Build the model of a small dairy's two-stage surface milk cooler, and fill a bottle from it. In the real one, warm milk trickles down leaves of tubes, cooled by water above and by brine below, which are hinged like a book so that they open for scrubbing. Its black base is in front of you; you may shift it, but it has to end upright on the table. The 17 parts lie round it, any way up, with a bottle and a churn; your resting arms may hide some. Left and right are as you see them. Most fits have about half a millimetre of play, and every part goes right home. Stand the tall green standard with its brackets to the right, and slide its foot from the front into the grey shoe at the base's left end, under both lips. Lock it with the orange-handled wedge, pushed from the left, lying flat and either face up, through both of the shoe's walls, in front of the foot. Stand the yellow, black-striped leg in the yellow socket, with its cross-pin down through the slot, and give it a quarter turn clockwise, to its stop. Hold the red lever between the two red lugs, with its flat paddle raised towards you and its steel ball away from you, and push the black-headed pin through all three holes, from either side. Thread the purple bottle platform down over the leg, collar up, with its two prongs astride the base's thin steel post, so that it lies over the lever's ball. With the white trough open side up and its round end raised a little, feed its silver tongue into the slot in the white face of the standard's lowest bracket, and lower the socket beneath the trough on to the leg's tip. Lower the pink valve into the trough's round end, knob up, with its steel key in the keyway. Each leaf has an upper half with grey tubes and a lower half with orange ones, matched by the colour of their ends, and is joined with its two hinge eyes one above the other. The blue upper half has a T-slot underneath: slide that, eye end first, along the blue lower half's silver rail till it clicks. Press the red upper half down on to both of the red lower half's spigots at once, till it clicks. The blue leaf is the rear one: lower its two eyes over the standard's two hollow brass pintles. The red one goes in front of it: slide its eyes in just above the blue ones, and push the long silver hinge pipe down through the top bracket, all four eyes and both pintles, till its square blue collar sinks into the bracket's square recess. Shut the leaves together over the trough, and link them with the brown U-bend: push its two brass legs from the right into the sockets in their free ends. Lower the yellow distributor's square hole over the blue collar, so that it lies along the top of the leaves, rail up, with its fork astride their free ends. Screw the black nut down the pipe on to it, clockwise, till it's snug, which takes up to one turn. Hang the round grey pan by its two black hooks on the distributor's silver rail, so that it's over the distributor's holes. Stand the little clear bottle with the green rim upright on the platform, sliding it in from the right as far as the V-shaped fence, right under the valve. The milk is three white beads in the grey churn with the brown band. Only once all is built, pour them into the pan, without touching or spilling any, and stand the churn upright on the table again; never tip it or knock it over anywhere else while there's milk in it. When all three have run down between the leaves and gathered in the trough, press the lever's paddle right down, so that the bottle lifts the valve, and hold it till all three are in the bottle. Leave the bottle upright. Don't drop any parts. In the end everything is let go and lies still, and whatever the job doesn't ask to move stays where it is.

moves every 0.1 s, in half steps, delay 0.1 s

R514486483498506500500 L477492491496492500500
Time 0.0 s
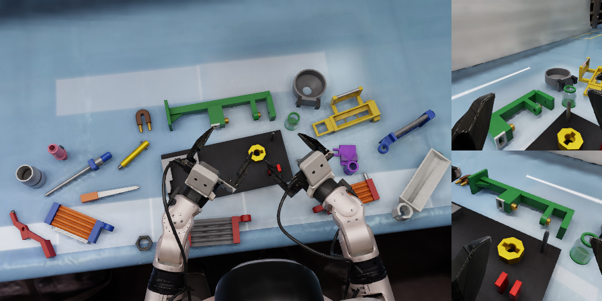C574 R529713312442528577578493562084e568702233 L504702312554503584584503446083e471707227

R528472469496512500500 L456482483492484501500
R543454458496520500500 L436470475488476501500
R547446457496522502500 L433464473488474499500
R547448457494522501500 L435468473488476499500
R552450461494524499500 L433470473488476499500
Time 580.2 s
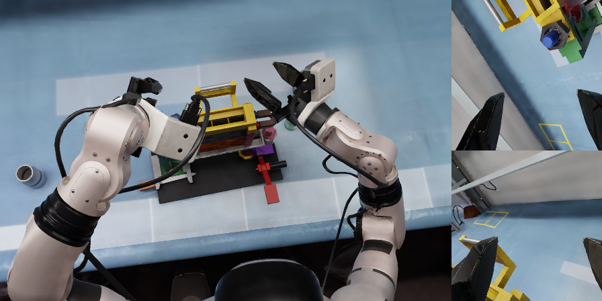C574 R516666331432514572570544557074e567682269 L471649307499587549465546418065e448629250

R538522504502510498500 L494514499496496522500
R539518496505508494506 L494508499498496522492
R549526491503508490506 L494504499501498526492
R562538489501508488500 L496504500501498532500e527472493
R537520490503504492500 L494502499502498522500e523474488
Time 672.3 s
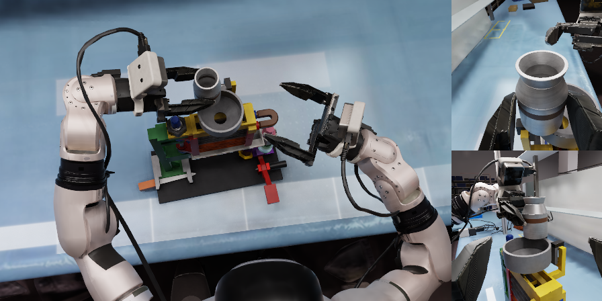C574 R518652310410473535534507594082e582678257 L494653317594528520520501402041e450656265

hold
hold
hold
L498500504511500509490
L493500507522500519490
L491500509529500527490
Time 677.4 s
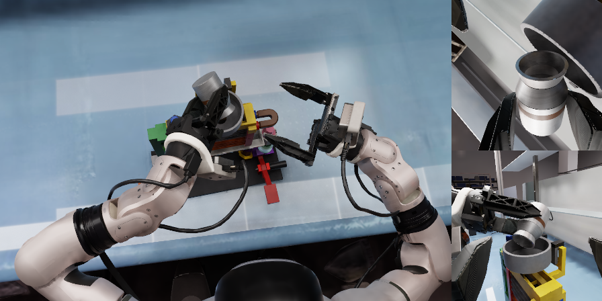C574 R518652310410473535534507594082e582678257 L495653317531525592428569506041e440652254

L494500501513496509490
L496500502513496509490
L496500502513496507490
L496500502513496507490
L498500500513496509490
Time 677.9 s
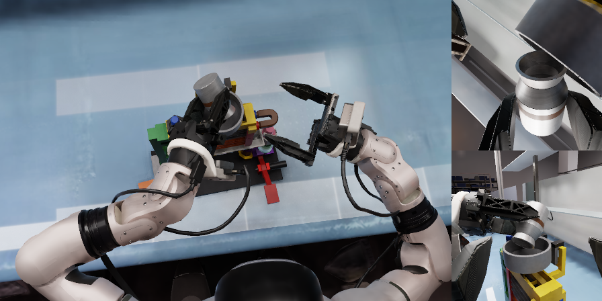C574 R518652310410473535534507594082e582678257 L495653317529519594423563511041e440653255

L498500500513498509490
L498500502508498505490
L496500504
L494500503
L494498503
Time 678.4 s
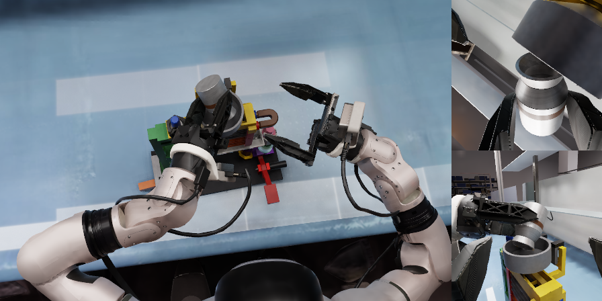C574 R518652310410473535534507594082e582678257 L496653316528515595420558514041e440653255

L494498503
L496500504
L496498502
hold
hold
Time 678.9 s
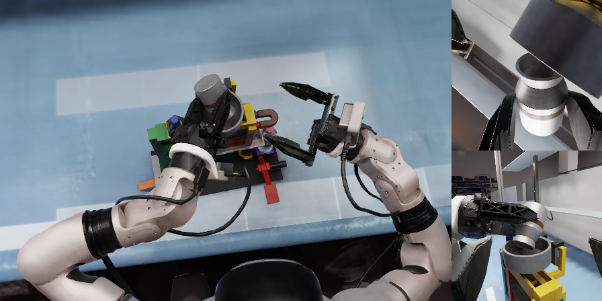C574 R518652310410473535534507594082e582678257 L495653316528515595420559514041e440654255

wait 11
L495502506487500489490
L491502511476500477490
L486502515467500470490
L486498515467500468490
L491498513465500468490
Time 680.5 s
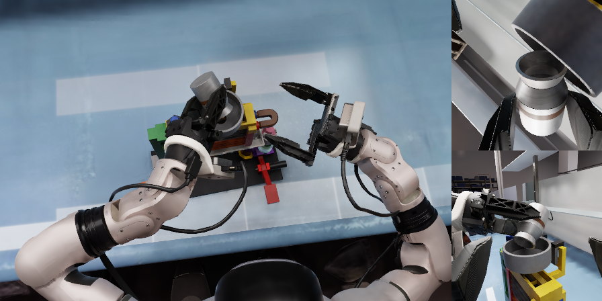C574 R518652310410473535534507594082e582678257 L494654318530524592428569505041e440653254

L491496513465500468490
L493494511465500468490
L493496511465502468490
L495496510467502468490
L495498508467502468490
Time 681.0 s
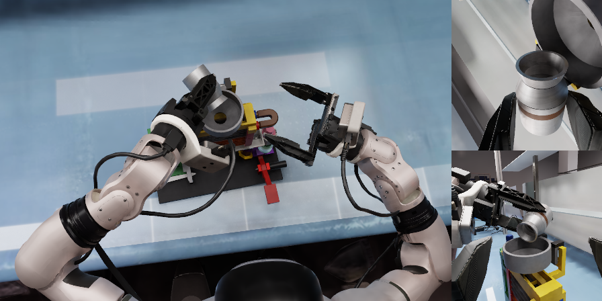C574 R518652310410473535534507594082e582678257 L491654320536540584446583484041e440652255

L499498506467502468490
L499496506465502468490
L499488508475502467490
L501478510487500468490
L500464514500498462490
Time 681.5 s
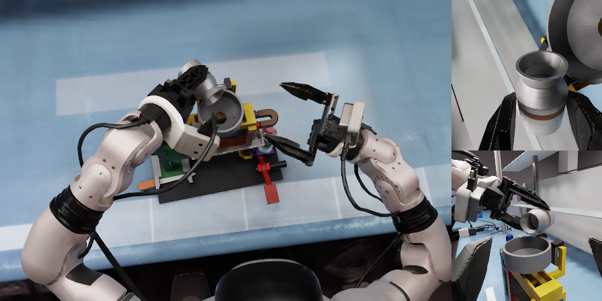C574 R518652310410473535534507594082e582678257 L490654322546548574466587465041e441653256

L498454518507498456490
L490448521509494453490
L486446521511494453490
L480448520511492453490
L472448519509492453490
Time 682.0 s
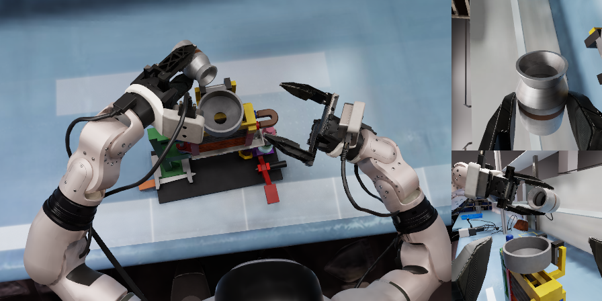C574 R518652310410473535534507594082e582678257 L487645327555529579496595468041e441655256

L464452520509490453490
L460456520509490453490
L454462517509488455490
L452462517509488455490
L444470516509486455490
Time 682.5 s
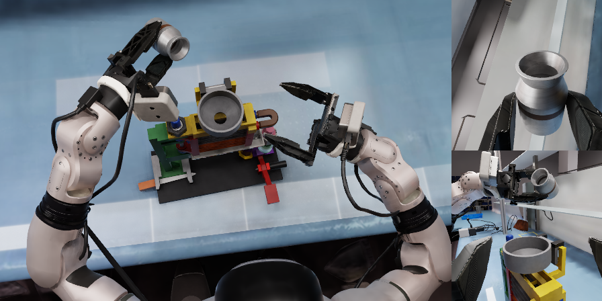C574 R518652310410473535534507594082e582678257 L477638332552506585531592475041e440660255

L438478515507486454490
L434488513505484454490
L434492513507484456490e502532498
L430502511505484456490e504536498
L426508510505482458490
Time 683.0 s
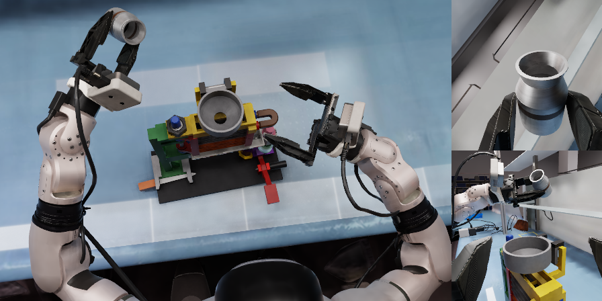C574 R518652310410473535534507594082e582678257 L462638336538489592563576483041e439665253

L449500505505488472490
L457508503503490474490
L451520503501488472490
L457522503501488474490
L458524499501488474490
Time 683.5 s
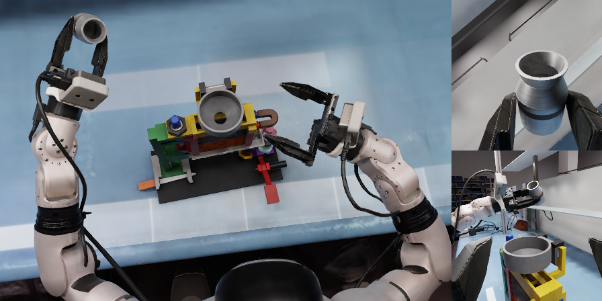C574 R518652310410473535534507594082e582678257 L448643338521483596580560493041e440671252

L454530499501488474490
L454532499501488476490
L456534495501488476490
L456540493499486476490
L456544493499486476490
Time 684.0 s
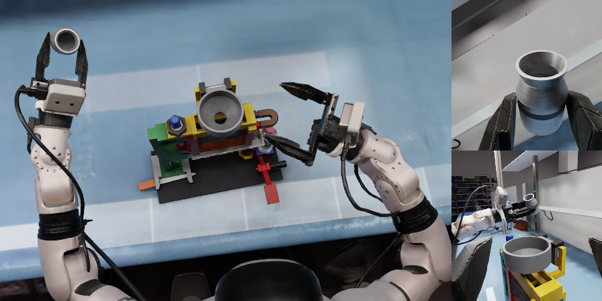C574 R518652310410473535534507594082e582678257 L436653338506483598590544502041e440676249

L459544491498486478490
L457548487498484478490
L459550485498484478490
L475530489500490486490
L477530487500492486490
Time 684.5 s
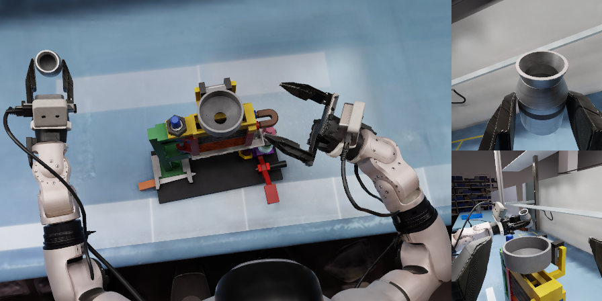C574 R518652310410473535534507594082e582678257 L425667335489489599595528514041e441682245

L473540485498490486490
L468554480496486481490
L479536486499490488490e511522493
L480536484499490488490e511522491
L474542479497488490490
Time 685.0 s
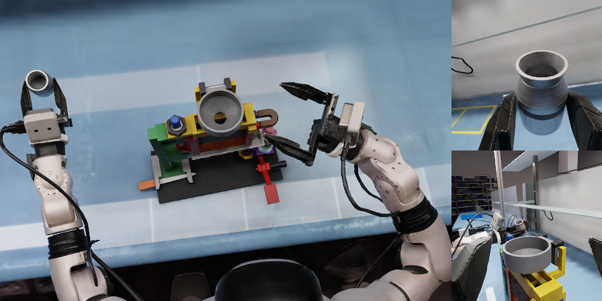C574 R518652310410473535534507594082e582678257 L418679332477495597596517523041e442686242

L467554472493484487490
L480536482497490492490
L482534480497490492490
L481544474497488490490
L477554467496484485490
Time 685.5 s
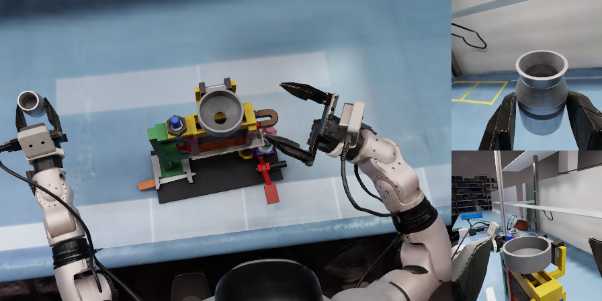C574 R518652310410473535534507594082e582678257 L410691325465504594593511534041e443690239

L484534478499490490490
L484532476499490492490
L481542470497488492490
L480554464495486489490
L487534474497490492490
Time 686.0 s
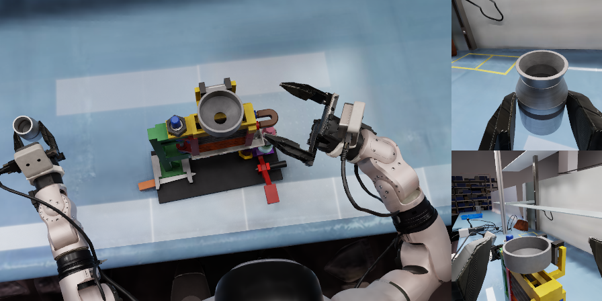C574 R518652310410473535534507594082e582678257 L404703317454512588589505545041e445693235

L487534472497490492490
L486542466495488491490
L484552458495486489490
L489534471497490494490
L493526475498492496490
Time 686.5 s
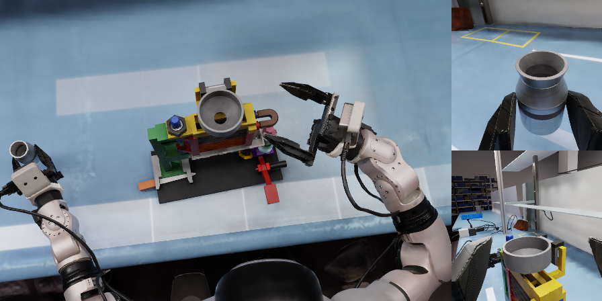C574 R518652310410473535534507594082e582678257 L398714308445521581583502556041e447695231

L494526477498492496490
L496528477498492496490
L498522484498496496490
L501516490498498498490
L503514494e510508501
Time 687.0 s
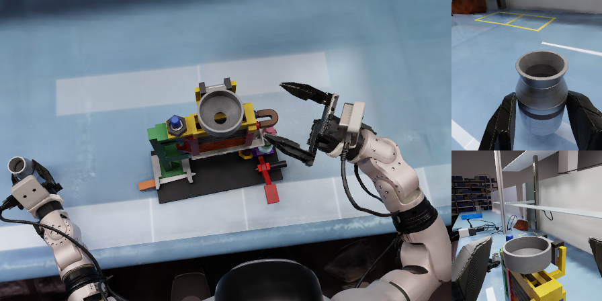C574 R518652310410473535534507594082e582678257 L396721302440526575578500562041e448697230

L506512499
L506510501500502502490
L506504505
L508504505
L508506505
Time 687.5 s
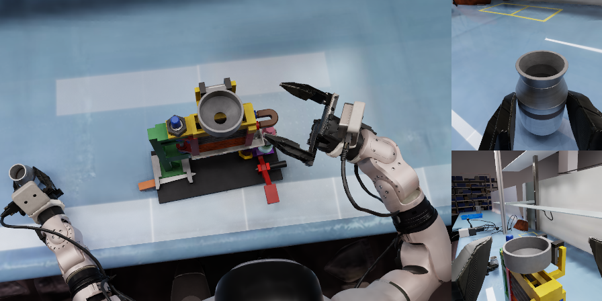C574 R518652310410473535534507594082e582678257 L395725300438528573576499565041e450698230

L509500509
L511496511
L511492511
L511492513
L511492513
